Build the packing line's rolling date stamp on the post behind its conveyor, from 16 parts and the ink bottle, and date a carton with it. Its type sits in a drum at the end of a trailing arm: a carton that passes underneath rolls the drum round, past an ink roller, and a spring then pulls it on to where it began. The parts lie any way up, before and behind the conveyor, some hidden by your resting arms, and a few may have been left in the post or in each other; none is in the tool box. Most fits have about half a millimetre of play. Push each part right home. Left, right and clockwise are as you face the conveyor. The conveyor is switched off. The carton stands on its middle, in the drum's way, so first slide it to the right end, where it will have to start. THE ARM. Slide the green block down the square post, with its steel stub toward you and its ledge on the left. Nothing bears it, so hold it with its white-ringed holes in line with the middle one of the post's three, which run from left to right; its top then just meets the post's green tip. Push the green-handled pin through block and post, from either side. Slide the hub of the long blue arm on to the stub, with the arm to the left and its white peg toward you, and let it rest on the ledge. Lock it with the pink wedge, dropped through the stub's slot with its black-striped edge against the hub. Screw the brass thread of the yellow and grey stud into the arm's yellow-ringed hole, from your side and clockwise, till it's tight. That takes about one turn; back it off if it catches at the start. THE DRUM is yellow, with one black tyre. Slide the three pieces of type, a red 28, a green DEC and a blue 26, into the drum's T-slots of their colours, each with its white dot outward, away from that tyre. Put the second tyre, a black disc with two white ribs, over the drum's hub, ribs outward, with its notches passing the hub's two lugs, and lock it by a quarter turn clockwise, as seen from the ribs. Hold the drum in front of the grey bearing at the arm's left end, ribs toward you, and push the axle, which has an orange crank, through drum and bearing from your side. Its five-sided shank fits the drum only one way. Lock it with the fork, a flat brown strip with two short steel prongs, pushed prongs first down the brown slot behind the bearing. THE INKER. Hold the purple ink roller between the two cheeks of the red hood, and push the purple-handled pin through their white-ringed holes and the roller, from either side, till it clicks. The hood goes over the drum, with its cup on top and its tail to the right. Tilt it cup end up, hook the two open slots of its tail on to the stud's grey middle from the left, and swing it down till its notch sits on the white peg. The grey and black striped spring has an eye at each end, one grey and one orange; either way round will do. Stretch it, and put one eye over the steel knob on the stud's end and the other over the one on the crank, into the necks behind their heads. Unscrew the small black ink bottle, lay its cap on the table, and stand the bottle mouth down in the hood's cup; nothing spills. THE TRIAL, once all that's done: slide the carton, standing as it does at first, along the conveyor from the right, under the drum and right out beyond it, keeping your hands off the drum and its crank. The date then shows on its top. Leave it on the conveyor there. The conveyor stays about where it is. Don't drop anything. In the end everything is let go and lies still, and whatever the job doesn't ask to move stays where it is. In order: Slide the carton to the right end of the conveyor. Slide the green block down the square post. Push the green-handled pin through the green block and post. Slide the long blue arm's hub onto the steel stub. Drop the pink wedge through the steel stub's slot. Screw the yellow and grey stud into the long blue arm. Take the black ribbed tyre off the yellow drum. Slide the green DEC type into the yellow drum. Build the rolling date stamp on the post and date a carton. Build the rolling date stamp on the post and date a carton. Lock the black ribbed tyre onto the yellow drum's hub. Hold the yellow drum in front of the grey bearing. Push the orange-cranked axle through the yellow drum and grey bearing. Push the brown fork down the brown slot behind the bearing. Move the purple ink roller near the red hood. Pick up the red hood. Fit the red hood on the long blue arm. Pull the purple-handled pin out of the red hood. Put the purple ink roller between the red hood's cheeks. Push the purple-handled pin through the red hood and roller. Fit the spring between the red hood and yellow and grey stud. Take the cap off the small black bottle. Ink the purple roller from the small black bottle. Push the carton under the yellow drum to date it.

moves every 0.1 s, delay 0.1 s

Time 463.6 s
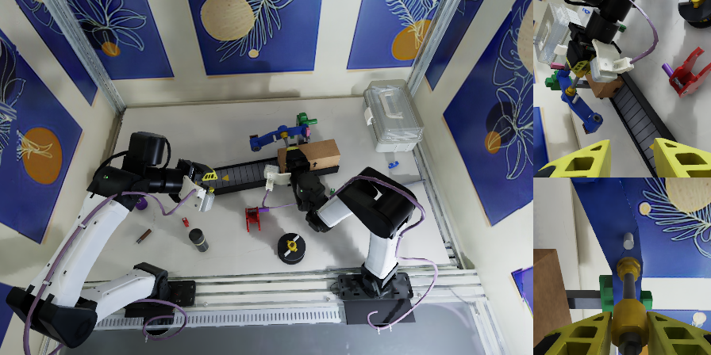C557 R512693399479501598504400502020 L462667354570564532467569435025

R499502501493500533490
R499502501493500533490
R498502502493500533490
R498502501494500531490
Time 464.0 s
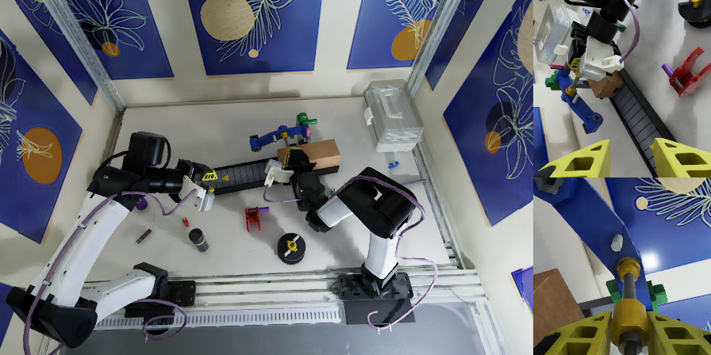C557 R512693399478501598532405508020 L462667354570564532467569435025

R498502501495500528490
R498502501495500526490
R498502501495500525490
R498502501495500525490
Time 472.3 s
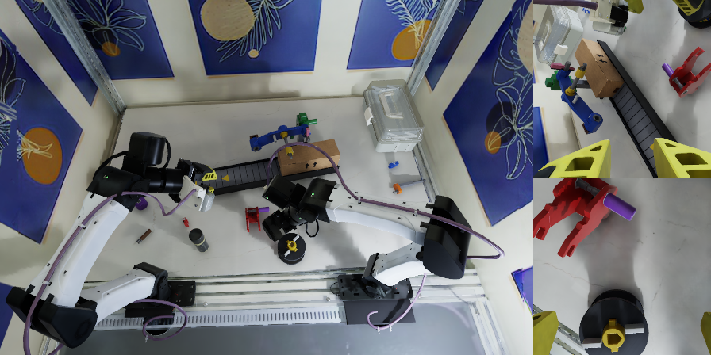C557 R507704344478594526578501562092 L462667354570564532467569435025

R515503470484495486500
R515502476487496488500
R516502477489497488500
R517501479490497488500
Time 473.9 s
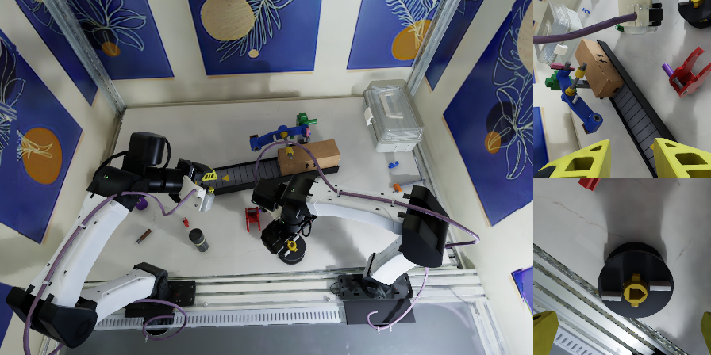C557 R508706333493600502573503569092 L462667354570564532467569435025

R511500494498500495500
R508500497499500497500
R504500498
hold
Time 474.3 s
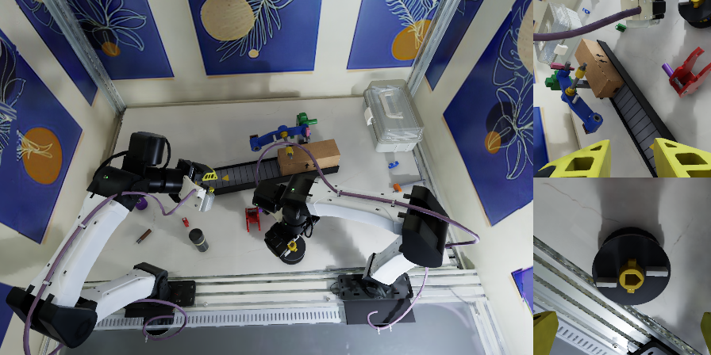C557 R511706331498600500572502569092 L462667354570564532467569435025

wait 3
R501509502500501499500
R502517503500502499500
R502520503
R502524504
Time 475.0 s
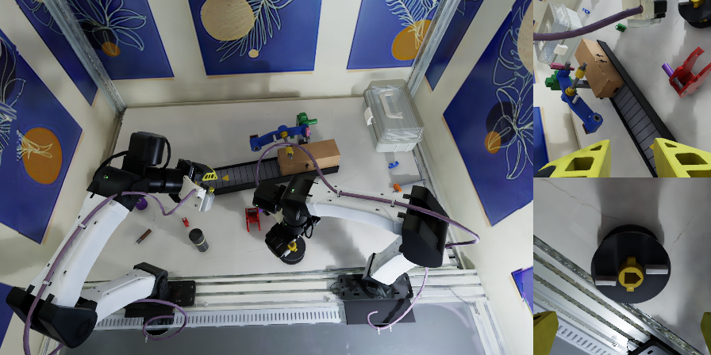C557 R511707331499600500572501569092 L462667354570564532467569435025

R499523505
R498522505
R497520505
R498518505
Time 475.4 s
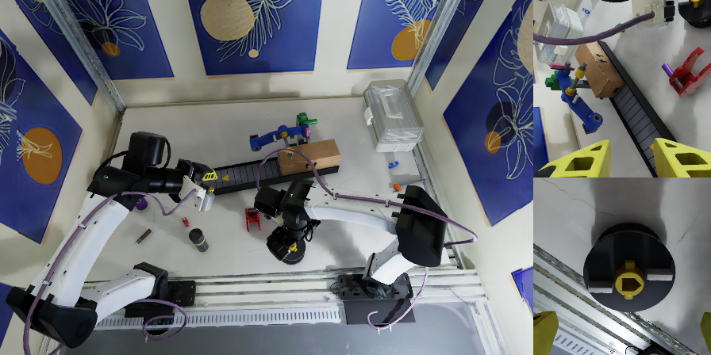C557 R512712331500600499572501569092 L462667354570564532467569435025

R498517505
R498518504
R499518504
R499515504
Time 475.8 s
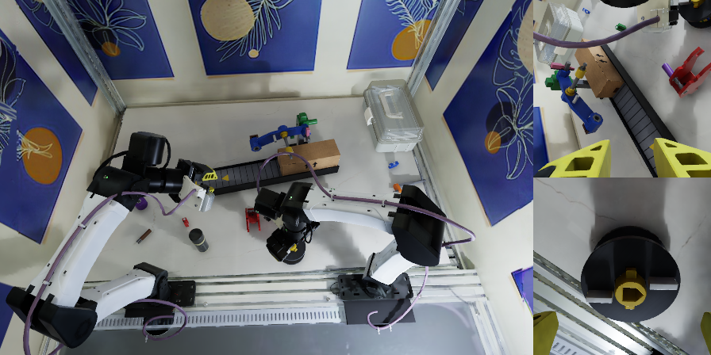C557 R512715331499600499572501569092 L462667354570564532467569435025

R499512504
R499509504
R500509504
R501509504
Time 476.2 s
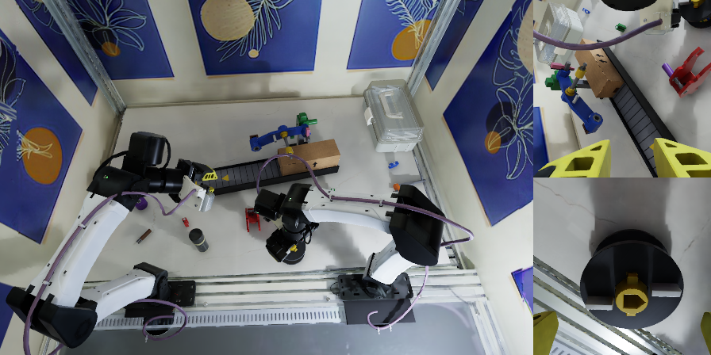C557 R511716331499600500572501569092 L462667354570564532467569435025

R501509504
R501508503
R501505503
R500502502
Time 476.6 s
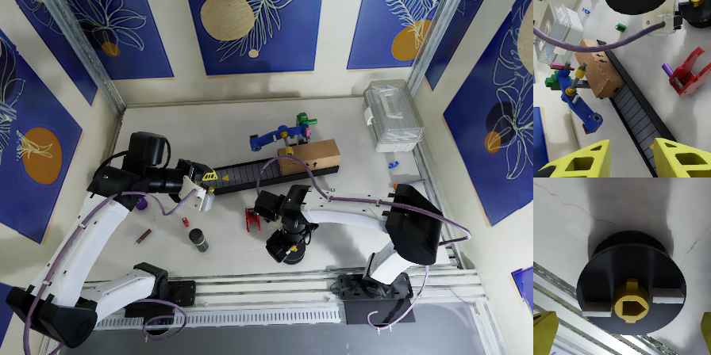C557 R511718331499600499573501569092 L462667354570564532467569435025

hold
hold
hold
hold
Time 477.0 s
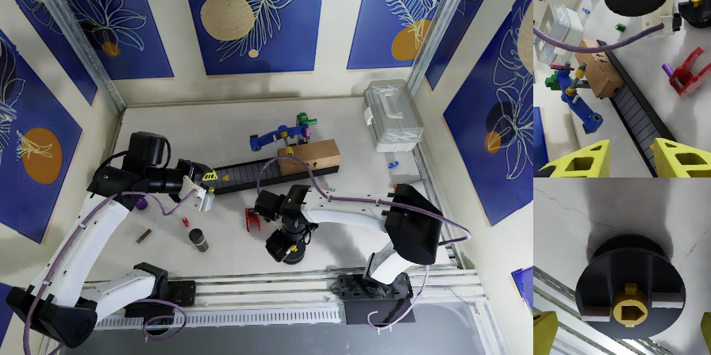C557 R511718332499600500573501569092 L462667354570564532467569435025

R502503500499501498500
R502507500
R502507500
R501507500
R500507500
R499506500
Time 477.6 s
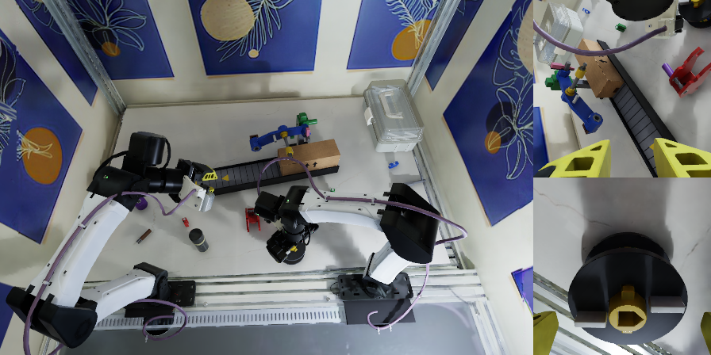C557 R512721332500600499573500568092 L462667354570564532467569435025

R499507500
R499508501
R499507501
R499505501
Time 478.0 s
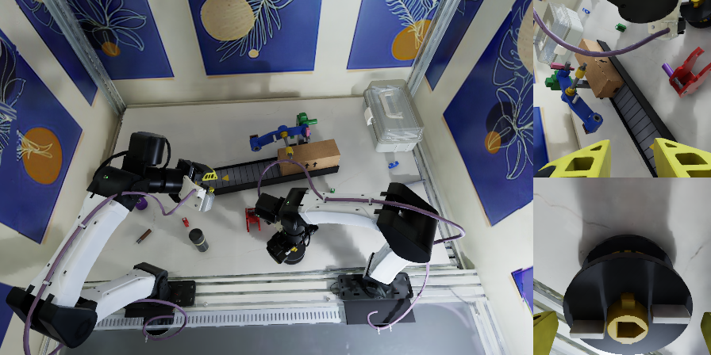C557 R512723332501600499573500568092 L462667354570564532467569435025

R498502501
hold
hold
hold
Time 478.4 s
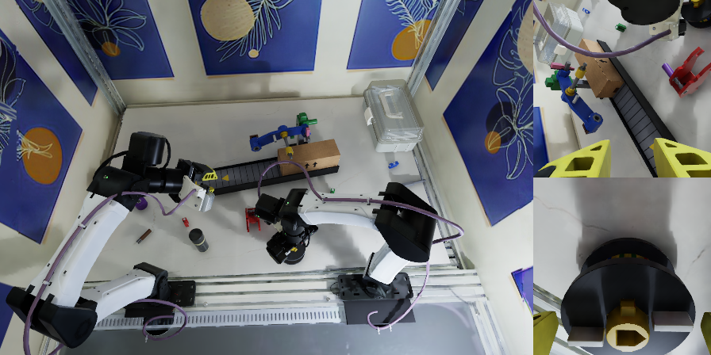C557 R512724332500600499573501568092 L462667354570564532467569435025

hold
R500500499500501499480
R500500499500501499480
R500500500500501499489
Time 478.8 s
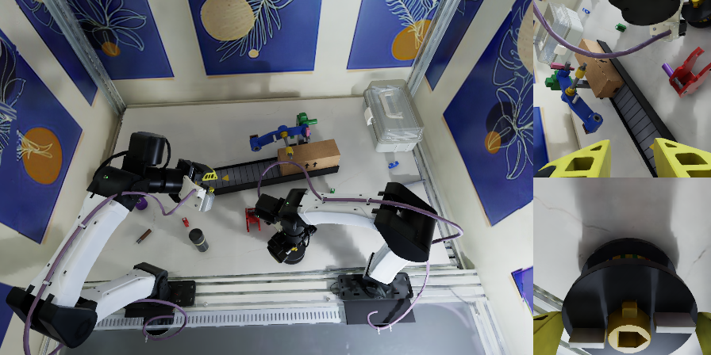C557 R512724332500600499573501568084 L462667354570564532467569435025

R500500500500500500490
R500500499500500500490
R500500499500500499490
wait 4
R501496501
R501492501
R501489500
R500485500
R500481500
R499479501
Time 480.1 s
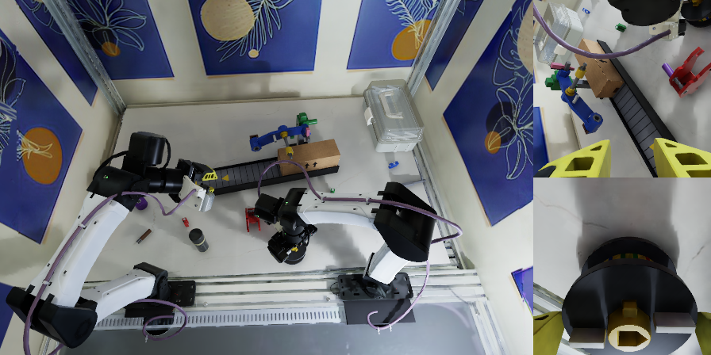C557 R512723332502600498574500567083 L462667354570564532467569435025

R499478501
R500478501
R501480501
R500483500
